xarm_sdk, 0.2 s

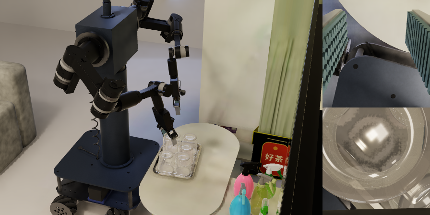R 389 -76 122, 18 23 -96, 80 -60 0, 69. L 349 193 134, 12 3 -99, 27 -96 0, 40. Base. Camera 931 -1839 1408, -27 82 -51, 95 32 0
right.set_servo_cartesian([388.9, -76.1, 122.3, 179.8, -16.7, 53.0])
right.set_gripper_position(696)
left.set_servo_cartesian([349.4, 192.9, 134.3, 180.0, -7.1, 15.7])
left.set_gripper_position(401)
base.move(0.0, 0.0, 0.0)

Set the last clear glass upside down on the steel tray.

right.set_servo_cartesian([387.6, -77.6, 94.1, 179.9, -16.5, 52.8])
right.set_gripper_position(653)
left.set_servo_cartesian([349.6, 193.0, 134.2, 180.0, -7.1, 15.7])
left.set_gripper_position(402)
